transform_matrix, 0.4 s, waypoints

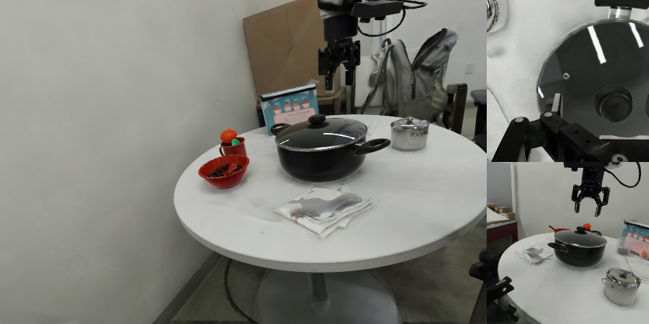R 554 -93 222, 2 3 -100, -1 100 3, 78. Camera 184 462 345, 79 -47 -40, -58 -79 -21
matrix: -1.000 -0.007 0.023 0.554 -0.006 1.000 0.028 -0.093 -0.024 0.027 -0.999 0.222; gripper: 0.078

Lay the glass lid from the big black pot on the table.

matrix: -1.000 0.000 -0.003 0.560 0.000 1.000 0.004 -0.082 0.003 0.004 -1.000 0.230
